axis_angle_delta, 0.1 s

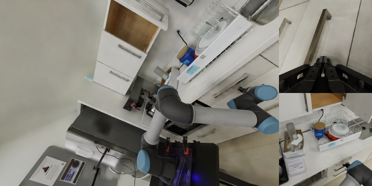R 607 -356 -237, 57 59 -57, 40 41 82, 1. Camera -5 -777 551, 49 86 -16, 30 -34 -89

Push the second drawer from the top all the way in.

position: 0.2 0.1 0.0; gripper: 0.0
